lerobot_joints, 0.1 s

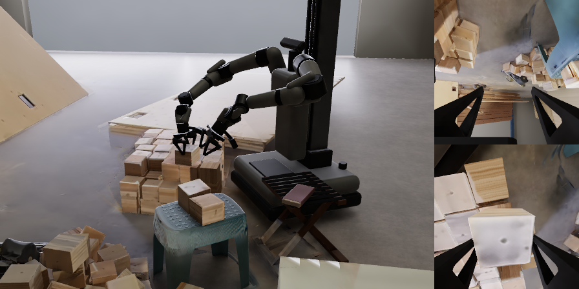R joints -63 40 -70 -78 -11 -21 -67, 469 -122 305, -10 18 -98, 66 74 7, 85. L joints -67 64 -71 -118 -73 -26 -41, 471 155 410, 60 -8 -80, 12 99 -1, 89. Camera 972 1779 1050, -31 -89 -34, -95 33 0
{"right_j1.pos": -63.2, "right_j2.pos": 39.6, "right_j3.pos": -69.9, "right_j4.pos": -77.9, "right_j5.pos": -10.9, "right_j6.pos": -21.0, "right_j7.pos": -67.5, "right_grip.pos": 95, "left_j1.pos": -66.6, "left_j2.pos": 64.2, "left_j3.pos": -70.6, "left_j4.pos": -118.1, "left_j5.pos": -72.9, "left_j6.pos": -26.4, "left_j7.pos": -40.6, "left_grip.pos": 99}

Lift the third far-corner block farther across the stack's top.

{"right_j1.pos": -63.7, "right_j2.pos": 41.9, "right_j3.pos": -70.9, "right_j4.pos": -80.0, "right_j5.pos": -14.2, "right_j6.pos": -29.5, "right_j7.pos": -66.9, "right_grip.pos": 50, "left_j1.pos": -66.6, "left_j2.pos": 64.2, "left_j3.pos": -70.6, "left_j4.pos": -118.1, "left_j5.pos": -72.9, "left_j6.pos": -26.4, "left_j7.pos": -40.6, "left_grip.pos": 99}
